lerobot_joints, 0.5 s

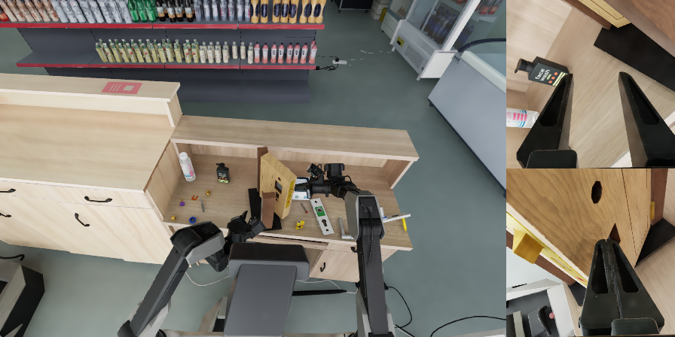R joints 4 140 -109 11 61 -28, 525 -161 217, 28 89 -36, 88 -39 -29, 0. L joints -43 137 -47 -78 27 49, 409 34 166, 91 -28 -31, -41 -53 -74, 33. Camera -59 5 1013, 65 1 -76, 1 -100 0
{"right_j1.pos": 3.9, "right_j2.pos": 139.9, "right_j3.pos": -109.0, "right_j4.pos": 10.7, "right_j5.pos": 60.5, "right_j6.pos": -28.0, "right_grip.pos": 0, "left_j1.pos": -43.4, "left_j2.pos": 137.2, "left_j3.pos": -46.7, "left_j4.pos": -78.1, "left_j5.pos": 26.8, "left_j6.pos": 48.6, "left_grip.pos": 32}

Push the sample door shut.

{"right_j1.pos": 9.6, "right_j2.pos": 134.8, "right_j3.pos": -93.9, "right_j4.pos": -4.4, "right_j5.pos": 56.1, "right_j6.pos": -21.4, "right_grip.pos": 0, "left_j1.pos": -36.0, "left_j2.pos": 142.7, "left_j3.pos": -45.5, "left_j4.pos": -84.3, "left_j5.pos": 30.0, "left_j6.pos": 32.4, "left_grip.pos": 31}
